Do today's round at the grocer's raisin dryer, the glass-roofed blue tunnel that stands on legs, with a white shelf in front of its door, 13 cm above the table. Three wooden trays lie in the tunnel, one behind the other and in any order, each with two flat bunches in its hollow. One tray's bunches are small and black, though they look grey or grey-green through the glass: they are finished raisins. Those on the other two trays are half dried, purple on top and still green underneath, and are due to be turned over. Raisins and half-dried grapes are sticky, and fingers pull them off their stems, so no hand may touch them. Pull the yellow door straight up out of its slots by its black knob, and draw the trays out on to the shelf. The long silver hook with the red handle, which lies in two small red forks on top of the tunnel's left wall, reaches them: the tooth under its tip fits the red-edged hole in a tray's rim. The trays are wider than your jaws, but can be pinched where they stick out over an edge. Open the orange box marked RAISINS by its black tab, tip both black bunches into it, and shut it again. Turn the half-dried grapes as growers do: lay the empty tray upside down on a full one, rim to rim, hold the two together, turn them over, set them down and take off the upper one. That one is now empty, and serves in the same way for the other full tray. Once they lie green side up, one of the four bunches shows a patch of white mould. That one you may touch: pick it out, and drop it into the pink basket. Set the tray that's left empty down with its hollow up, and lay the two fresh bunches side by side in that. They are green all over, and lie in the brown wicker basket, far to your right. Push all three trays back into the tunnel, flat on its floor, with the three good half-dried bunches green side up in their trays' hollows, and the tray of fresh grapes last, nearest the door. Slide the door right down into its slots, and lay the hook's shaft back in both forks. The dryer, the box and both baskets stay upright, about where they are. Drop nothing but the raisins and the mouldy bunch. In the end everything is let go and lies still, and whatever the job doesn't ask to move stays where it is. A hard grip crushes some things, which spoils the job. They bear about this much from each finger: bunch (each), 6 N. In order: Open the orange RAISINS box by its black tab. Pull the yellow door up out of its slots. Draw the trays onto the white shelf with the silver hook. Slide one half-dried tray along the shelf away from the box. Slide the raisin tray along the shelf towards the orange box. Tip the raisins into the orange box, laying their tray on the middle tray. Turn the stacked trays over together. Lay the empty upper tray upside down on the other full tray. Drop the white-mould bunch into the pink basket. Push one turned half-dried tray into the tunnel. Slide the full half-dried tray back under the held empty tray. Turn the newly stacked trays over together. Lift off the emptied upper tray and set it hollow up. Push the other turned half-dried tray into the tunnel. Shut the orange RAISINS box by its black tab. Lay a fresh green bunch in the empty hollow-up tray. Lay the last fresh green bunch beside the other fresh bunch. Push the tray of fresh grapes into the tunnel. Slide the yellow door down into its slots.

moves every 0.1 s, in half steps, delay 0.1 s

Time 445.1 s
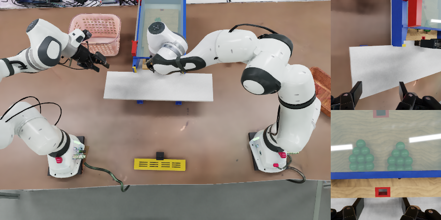C568 R487784425500600503600500496066e579669361 L421752409553585498585447496066e334652311

R488502530493496501500
R489502519493496501500
R492502511493496501500
R493502508494496499500
R492494502494496499500
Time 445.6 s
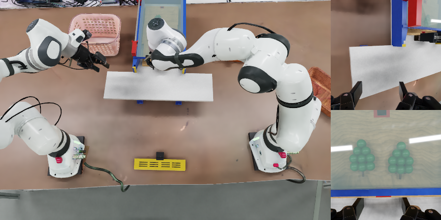C568 R487784429500600503600500495066e577671363 L421752409553585498585447496066e334652311

R492488498494496499500
R493472492496496500500
R494458485
R493434483
R497410480
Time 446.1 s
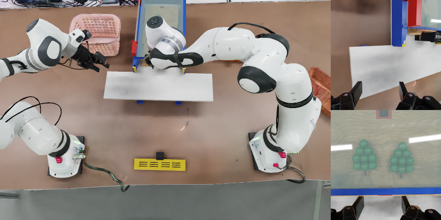C568 R486782429500600502600500496066e578671363 L421752409553585498585447496066e334652311

R502386476
R504372472
R505378473494498499500
R504390475
R504418480
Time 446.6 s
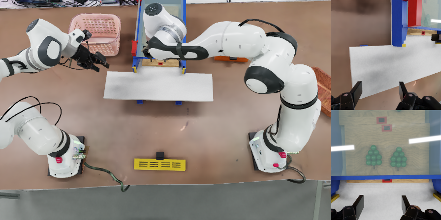C568 R485763428500600502600501496066e581667360 L421752409553585498585447496066e334652311

R502442480
R501470482
R501486482
R501494482
R501496482
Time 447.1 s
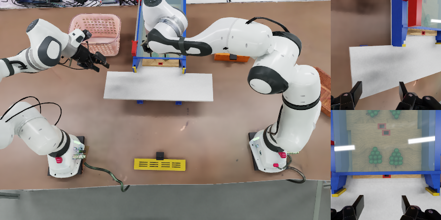C568 R486754428500600502600500496066e583665359 L421752409553585498585447496066e334652311

R501496482
R501496482
R499496486
R499494490
R500496496
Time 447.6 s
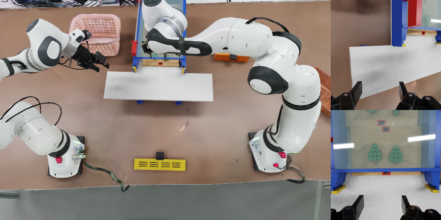C568 R486754426500600500600500496066e583665359 L421752409553585498585447496066e334652311

hold
hold
hold
hold
hold
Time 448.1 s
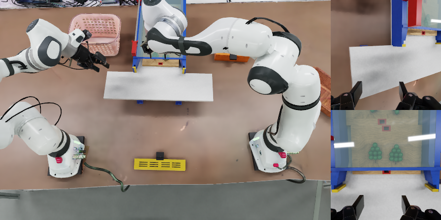C568 R486753426500600500600500497066e583665358 L421752409553585498585447496066e334652311

hold
R495508484497498501500e502498496
R485532440487496502500e498498492
R473566374470492504500e493500487
R464602303454490505500e488500480
R465628242443488505500e484502475
R478600303457492504500e487502482
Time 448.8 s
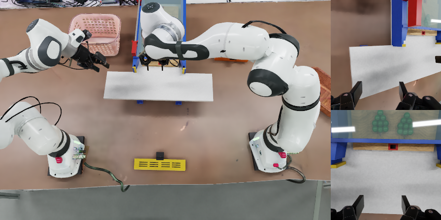C568 R481761406498598483600502501066e581665356 L421752409553585498585447496066e334652311

R488602284454494505500e486502479
R498600262447498505500e487500477
R511604221439502503500e486500472
R514582296458504502500e489500478
R526578302461506497500e490500476
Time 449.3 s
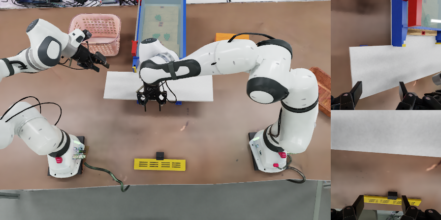C568 R479778358499585447600504504066e578666351 L421752409553585498585447496066e334652311

R536568312461510497500e492500477
R543562312462514495500e494498478
R545560338469514494500e494498481
R538548389481512494500e497498485
R525532445493508496500e501498494
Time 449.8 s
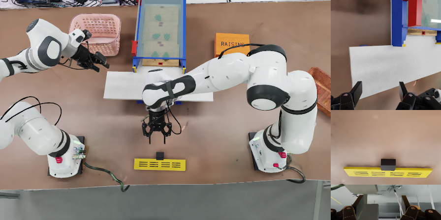C568 R485788321499568426600501500066e575667347 L421752409553585498585447496066e334652311

R512520486501506498500
R503512504503506499500
R501510507504506500500
R501510507504506500500
R501510507504506500500
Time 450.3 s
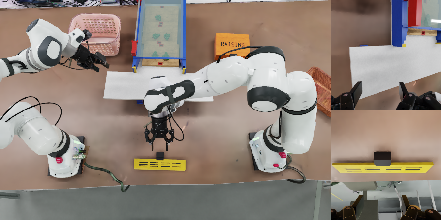C568 R487790316499565424600500499066e575667346 L421752409553585498585447496066e334652311

R503508504
R504504500
R504500500
hold
R501496498
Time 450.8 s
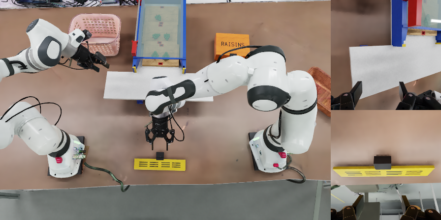C568 R487792317497566425600500497066e575667346 L421752409553585498585447496066e334652311

R501496498
hold
hold
hold
hold
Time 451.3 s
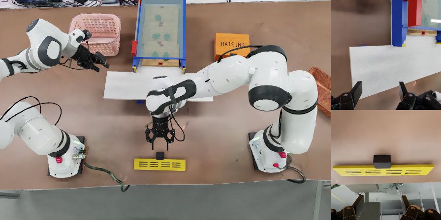C568 R487791317497567425600500496066e576666346 L421752409553585498585447496066e334652311

hold
R498510499
R498520499
R496540498
R494558494500498500500
R490578492
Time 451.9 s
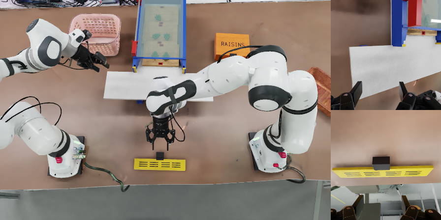C568 R488793317497567426600500495066e575667346 L421752409553585498585447496066e334652311

R489594492497494501500
R487592491496494503500
R481584492497494505500
R479572493497494505500
R476562494497494505500
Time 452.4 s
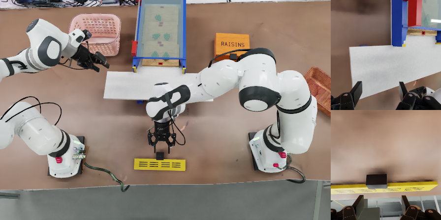C568 R489806316498567426600498495066e570672348 L421752409553585498585447496066e334652311

R476552494497494505500
R478548495499496506500
R480538496499496506500
R481528497500496504500
R483520498498494504500
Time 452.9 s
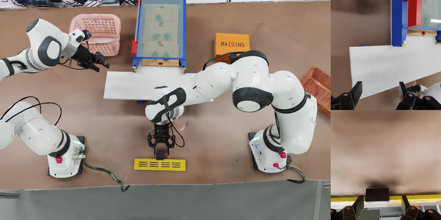C568 R488812315498567426600498496066e566677349 L421752409553585498585447496066e334652311

R483516498500494504500
R485514499498494504460
R486516497498496504460
R489516499498496504460
R494512499499496502460
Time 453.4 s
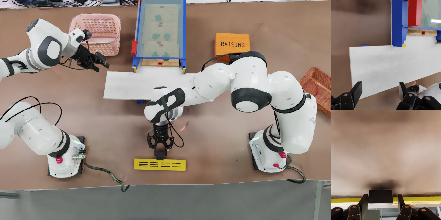C568 R487813315498567426600499496048e565678349 L421752409553585498585447496066e334652311

R497508501499498502460
R500502504500498500460
R500502504500498500460
R501502503500498500460
R503502504
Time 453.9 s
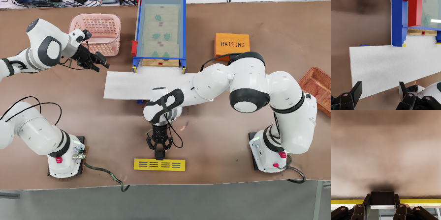C568 R486814315498566425600500497041e564679350 L421752409553585498585447496066e334652311

R503502504
R503502504
R503502504
R503502504
R503502504
R503496504
R503488504
R503474504
R504460502
R506434501
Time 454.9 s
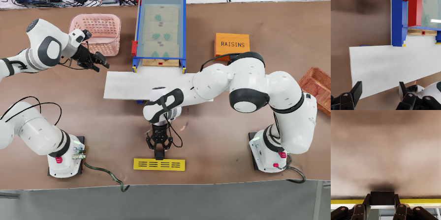C568 R486813315498566425600501498041e565679350 L421752409553585498585447496066e334652311

R510410499
R513392498
R516384500
R522398498501502494490
R529416497501502494490
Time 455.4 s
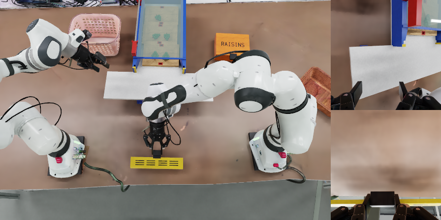C568 R483803315497566425600503499041e568675349 L421752409553585498585447496066e334652311

R533444498502502492490
R533462498502502492490
R531474497502502492490
R530476496501502494490
R529476497501502494490
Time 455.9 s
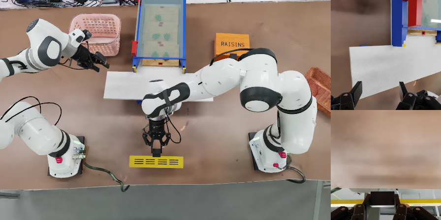C568 R483797315497566425600503499041e571671347 L421752409553585498585447496066e334652311

R524476497501502494490
R517478498
R509484500
R504494502
hold
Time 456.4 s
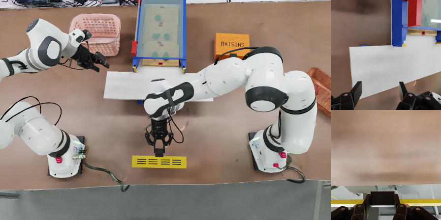C568 R486793315498567426600500498041e574668346 L421752409553585498585447496066e334652311

R497506501
R495506502
R495506502
R494506499
R494506499
R494506499
R494504499
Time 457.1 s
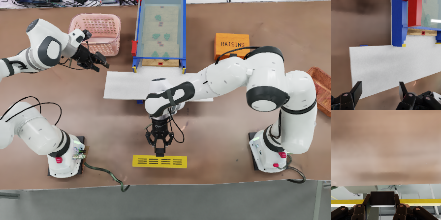C568 R487793315498567426600500498041e574667346 L421752409553585498585447496066e334652311

R494502499
R491500500
R491500500
R494500499
hold
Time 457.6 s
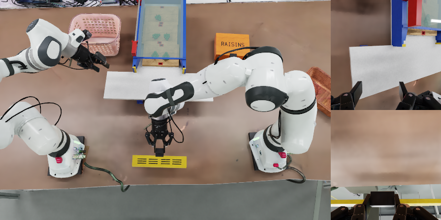C568 R486794315498567425600500497041e574668346 L421752409553585498585447496066e334652311

hold
R501488503504500502490
R502476508508500502490
R503450520518500501490
R504426527528500499490
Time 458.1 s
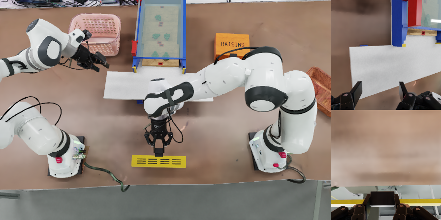C568 R486793316499567426600500499041e574667346 L421752409553585498585447496066e334652311

R506394540539504499490
R506372547548506499490
R509366562553506499490
R513370573556508501490
R516386588556508501490
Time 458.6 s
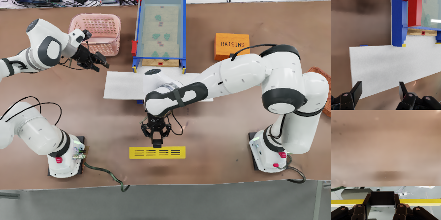C568 R484776324501583444600500501041e584659341 L421752409553585498585447496066e334652311

R517402598555508500490
R516426600548508499490
R512442595541508500490
R509452587537506500490
R504458584535506499490
